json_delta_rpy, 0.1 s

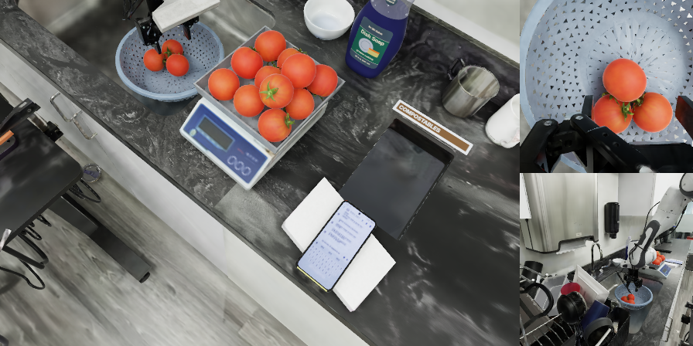R 540 -172 -31, 1 0 -100, -97 25 -1, 78. Camera 135 -717 672, 35 22 -91, 63 -78 6

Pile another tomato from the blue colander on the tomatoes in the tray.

{"arm": {"position": {"x": -0.1, "y": 0.1, "z": -10.8}}}
